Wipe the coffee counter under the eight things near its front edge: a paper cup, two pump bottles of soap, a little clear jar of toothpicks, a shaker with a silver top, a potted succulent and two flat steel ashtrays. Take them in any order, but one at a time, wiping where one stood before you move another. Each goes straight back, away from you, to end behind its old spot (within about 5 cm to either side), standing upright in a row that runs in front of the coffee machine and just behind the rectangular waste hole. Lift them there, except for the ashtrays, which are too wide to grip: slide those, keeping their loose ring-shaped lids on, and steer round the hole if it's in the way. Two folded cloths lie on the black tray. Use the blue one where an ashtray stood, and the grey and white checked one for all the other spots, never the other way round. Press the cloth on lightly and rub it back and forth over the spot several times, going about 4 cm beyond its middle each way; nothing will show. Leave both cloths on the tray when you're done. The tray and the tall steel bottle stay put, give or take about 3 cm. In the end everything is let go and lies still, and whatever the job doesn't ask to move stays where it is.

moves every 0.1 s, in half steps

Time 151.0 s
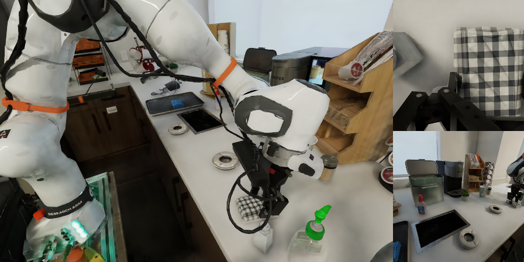C530 R527619339475597498486498599066e444491360

R609520464
R602520470
R556510484
R516500497
R470500511
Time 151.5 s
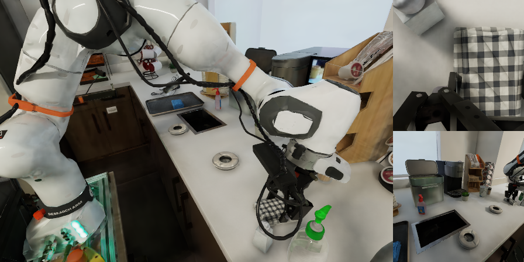C530 R539620335475597498486499599066e451499359

R438500519
R411500528
R388500534
R376500534
R371500531494500499490
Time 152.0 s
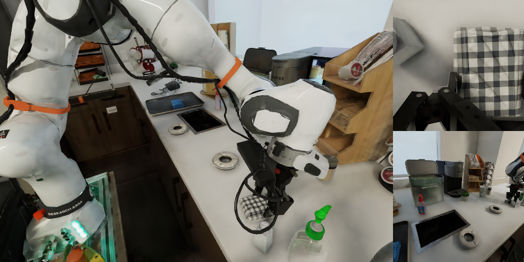C530 R530620340475597499485497599066e446493360

R377500526494500499490
R386500522493502497490
R434510508493502497490
R479520494493502495490
R527520479493502495490
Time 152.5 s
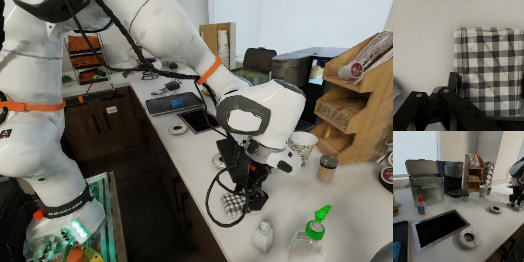C530 R517620344474597499485497599066e438487359

R560518469493502495490
R586518460493502495490
R606518457493502497490
R614520457
R617520461
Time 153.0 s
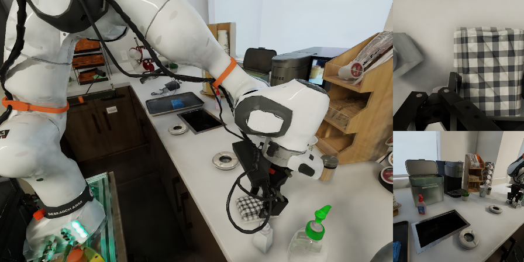C530 R529619339475597498487498599066e445492359

R612520466
R604520469
R558510484
R514500498
R470500511
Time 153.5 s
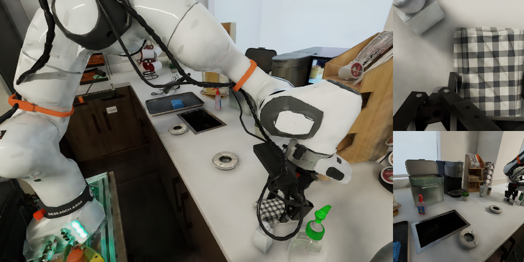C530 R539620335474597498486498599066e451499358

R438500519
R411500528
R388500534
R376500534493498497490
R369500531493500497490
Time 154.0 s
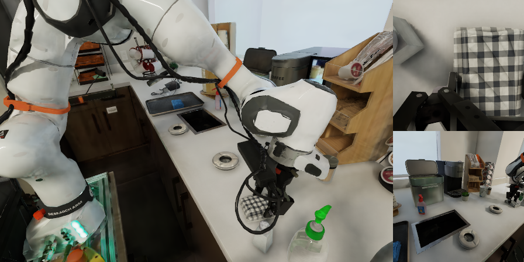C530 R529620340475597499485497599066e445492359

R377500528493502497490
R384500522493502497490
R434510506493502497490
R479520494493502497490
R527520479493502497490
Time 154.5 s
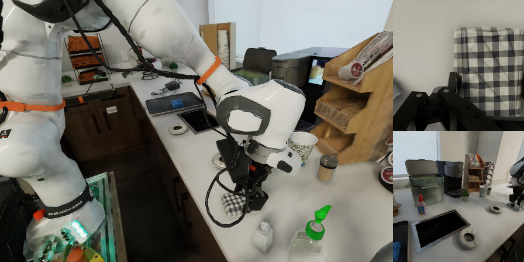C530 R517620344474597499485497599066e437486358

R560518469491502497490
R586518460493502497490
R606518457493502497490
R614520457495500497490
R617520461
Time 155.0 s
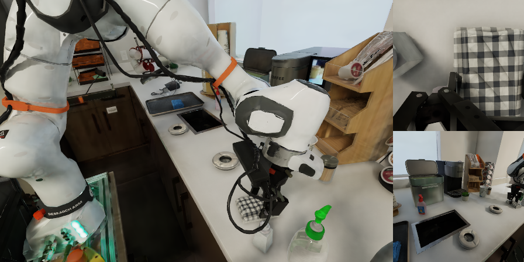C530 R529620339475597498486498599066e445492359

R610520466
R602520470
R558510484
R516500497
R470500511
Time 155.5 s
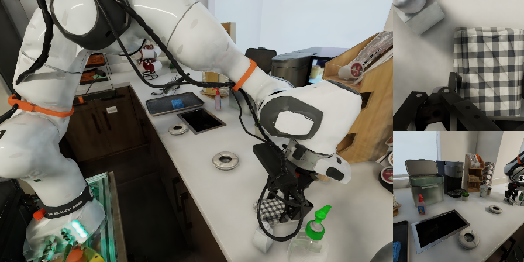C530 R539620335475597498486498599066e451499358

R438500519
R415500527
R417500525
R414500521493500497490
R420500516491500497490
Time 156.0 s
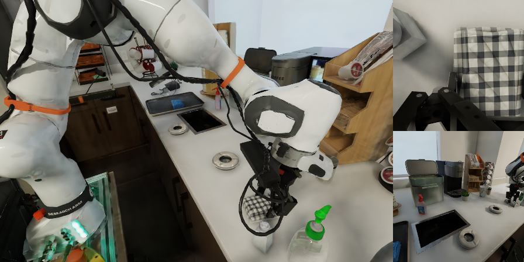C530 R531620339475597500485496599066e446493358

R423502512491502497490
R429502511491502497490
R436502507491502497490
R444502504491502497490
R452502502491502497490
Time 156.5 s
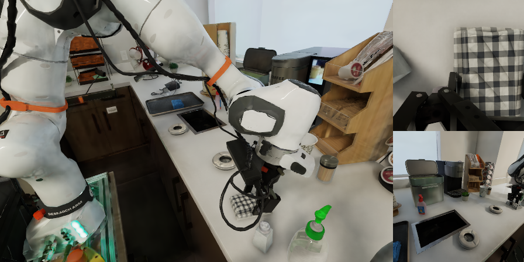C530 R523619342474597500485496599066e441489358

R455502500491502497490
R459502499491502497490
R461502499491502495490
R463502498491502495490
R467502498491502495490
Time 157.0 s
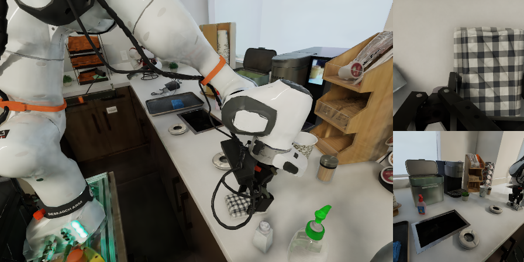C530 R520619343475597500485496599066e439487358

R471502497491502497490
R475502496491500497490
R479502496491500497490
R481502493491500497490
R481502493491502497490
R481502493491502497490
R481502493491502497490
R491502497496500499522
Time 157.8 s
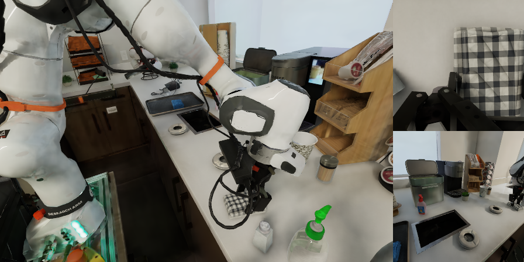C530 R519619343474597500485496599066e438487358

R500500500500500500522
R508472499498502500522
R516446497498504498516
R527420483490512490507
R531404470485522482500
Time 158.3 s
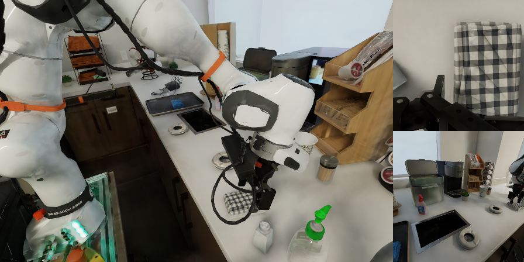C530 R521615343475597500488497599088e437486357

R523402457478532478500
R516406451475536474500
R509414450474540470500
R508424452474540466500
R504430453475540462500
